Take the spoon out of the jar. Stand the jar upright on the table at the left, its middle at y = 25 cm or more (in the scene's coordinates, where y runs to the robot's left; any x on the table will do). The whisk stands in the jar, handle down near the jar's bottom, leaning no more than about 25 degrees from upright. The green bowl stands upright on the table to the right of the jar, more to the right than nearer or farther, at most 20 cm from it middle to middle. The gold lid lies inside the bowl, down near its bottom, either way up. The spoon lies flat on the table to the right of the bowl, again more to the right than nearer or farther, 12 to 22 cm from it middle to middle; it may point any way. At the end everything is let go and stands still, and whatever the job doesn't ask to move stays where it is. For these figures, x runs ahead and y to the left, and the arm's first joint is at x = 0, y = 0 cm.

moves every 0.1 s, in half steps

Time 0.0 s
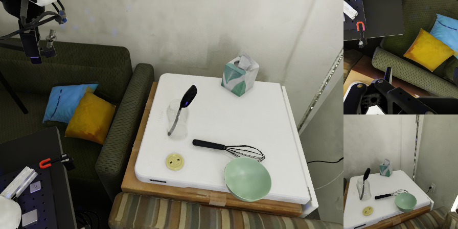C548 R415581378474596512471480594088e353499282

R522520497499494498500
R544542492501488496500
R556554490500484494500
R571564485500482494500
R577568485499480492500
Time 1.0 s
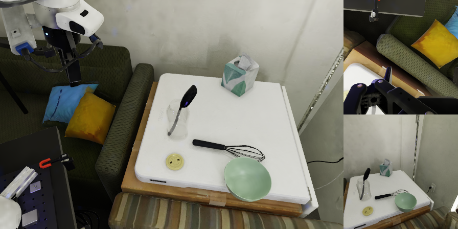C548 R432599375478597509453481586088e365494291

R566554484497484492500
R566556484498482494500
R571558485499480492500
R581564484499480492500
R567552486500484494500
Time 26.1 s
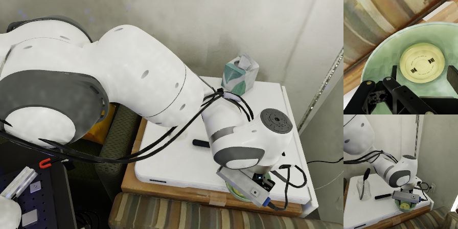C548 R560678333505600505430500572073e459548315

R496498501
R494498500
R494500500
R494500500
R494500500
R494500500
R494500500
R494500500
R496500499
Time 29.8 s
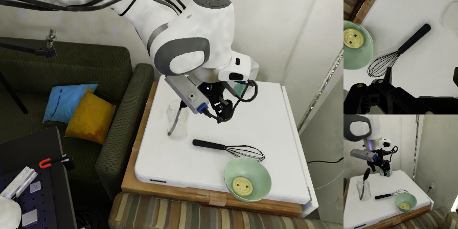C548 R530626368514599510452498588088e425507322

R467466540498514488500
R466464543500514487500
R460460549500516487500
R470468537499514490500
R469468540499514490500
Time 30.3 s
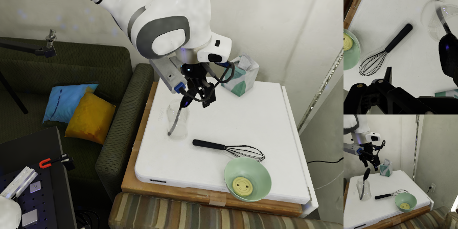C548 R521620377517598510458498591088e418503322

R473468539500514487500
R473470539500514487500
R476472535501512489500
R485478526499510490500
R492482520499508490500
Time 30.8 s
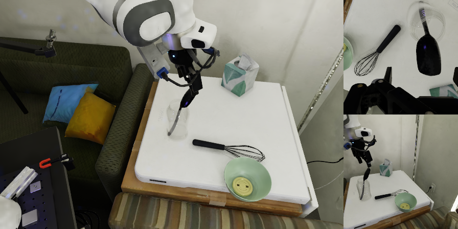C548 R514616384519598509463498593088e413500322

R497484516499508490500
R497486516499508490500
R499488515499508492500
R499488515499506492500
R501488515499506492500
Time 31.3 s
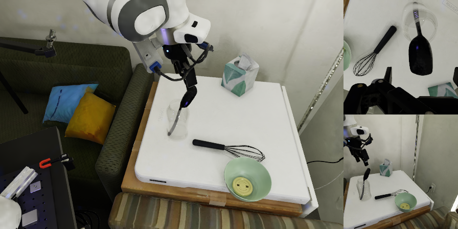C548 R511614387520598509466498594088e411500321

R501488515499506490500
R504488511499506492500
R505490509499504492500
R509492503499504492500
R511494501497504492500
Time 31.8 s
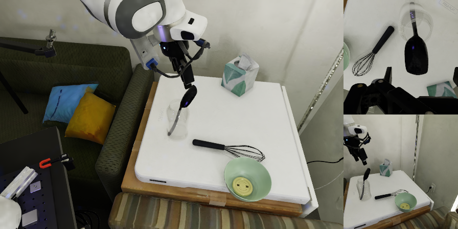C548 R510614389521597509467498594088e410499321

R511496503497504492500
R511496503497502492500
R510496505500502494500
R508496504
R507498502
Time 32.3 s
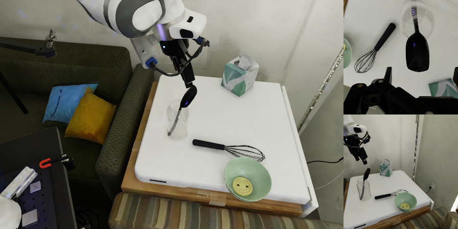C548 R511613389524597508468500595088e410499321

hold
hold
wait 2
R503532508500504500500
R504560513498510501500
R507564515498510501500
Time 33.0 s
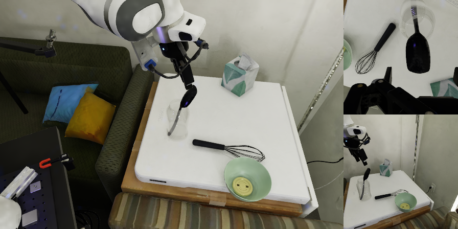C548 R511616389524597508471500596088e411500323

R514580516498508501500
R522588516498508501500
R528586514498508501500
R532588515498506501500
R537588515
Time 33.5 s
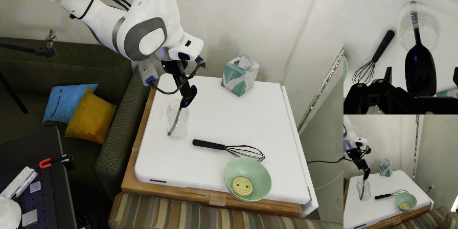C548 R512631390524597506475500597088e417505329

R532564515
R528540514
R523518511
R520504510
R518502509
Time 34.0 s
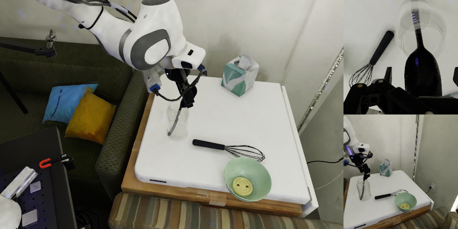C548 R514637392525597505475501597088e420509333

R515504506
R510506505501502502460
R507508502501502502460
R503506501501502502460
R500504500501500502460
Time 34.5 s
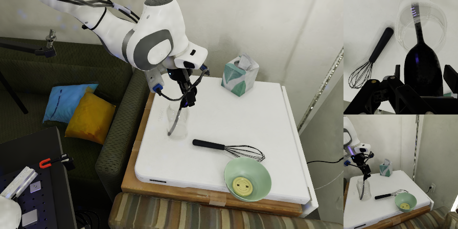C548 R516637392525597505475501597061e421510333

R498500501501500502460
R496498501501500502460
R494498502501500502460
R494498502501498502460
R496498501501498502460
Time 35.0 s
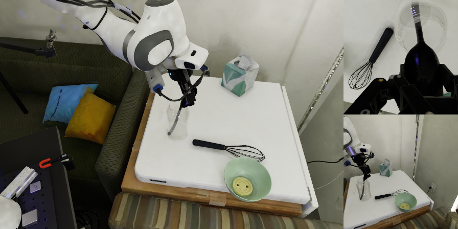C548 R516637392525597506476500597053e422510333

R496498501
R496498499
R496498499
R496498499
R500474500
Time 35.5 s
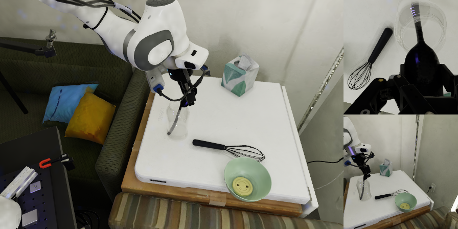C548 R516637392524597506475500597053e421510333

R504448501
R509408501
R513376502
R515356501
R515348499
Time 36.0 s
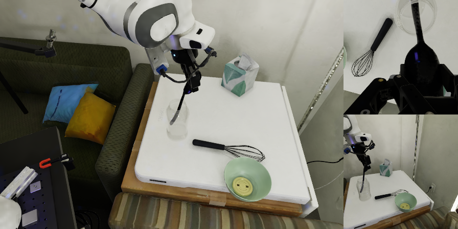C548 R519620394524597506475500597053e418506329

R516350497
R516356497
R516374499
R516388499
R514430497
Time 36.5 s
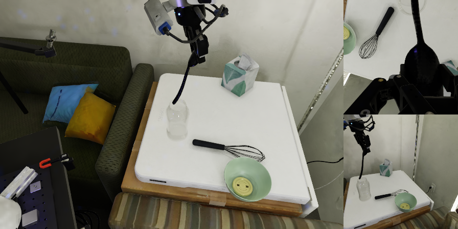C548 R521594395524597506475500597053e412501323

R511466496
R509492495
R507504496
R508504497
R506504498
